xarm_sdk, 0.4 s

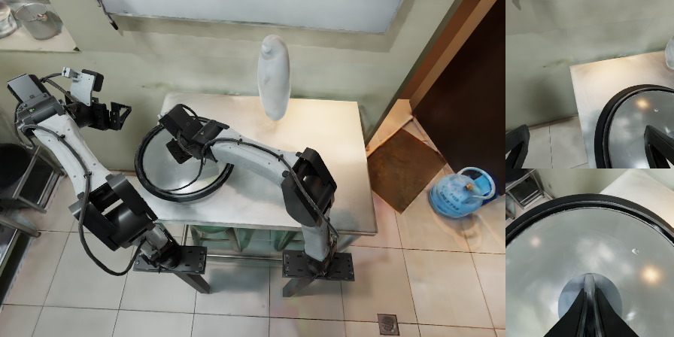R 291 198 187, 48 45 -75, 70 -72 2, 8. L 328 371 304, 81 -23 -55, -26 -97 3, 98. Camera -169 -19 877, 49 1 -87, 4 -100 2
right.set_servo_cartesian([291.1, 198.1, 187.2, 178.8, -41.0, 44.9])
right.set_gripper_position(70)
left.set_servo_cartesian([328.2, 371.0, 303.8, 177.2, -56.8, -12.5])
left.set_gripper_position(845)

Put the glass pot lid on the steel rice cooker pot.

right.set_servo_cartesian([290.5, 198.1, 185.7, 179.6, -43.2, 44.9])
right.set_gripper_position(0)
left.set_servo_cartesian([328.2, 370.9, 303.8, 177.1, -56.8, -12.5])
left.set_gripper_position(847)
